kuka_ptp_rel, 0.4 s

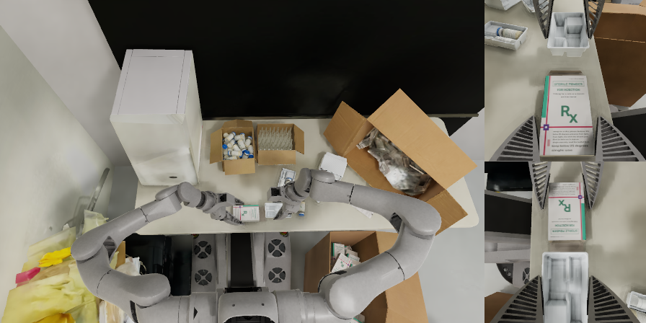R joints 17 -67 -116 -132 42 -53 41, 388 -146 73, 0 24 -97, 100 -1 0, 64. L joints 38 63 70 -122 -33 34 -41, 391 0 24, 0 -64 -77, -100 0 0, 82. Camera -6 22 1335, 44 -2 -90, -2 -100 1

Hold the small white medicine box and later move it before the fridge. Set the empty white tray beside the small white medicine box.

R: PTP_REL {A1 -4.36, A2 2.63, A3 0.03, A4 2.69, A5 0.01, A6 1.39, A7 -3.76}
R: GRIP(59.0)
L: GRIP(77.3)
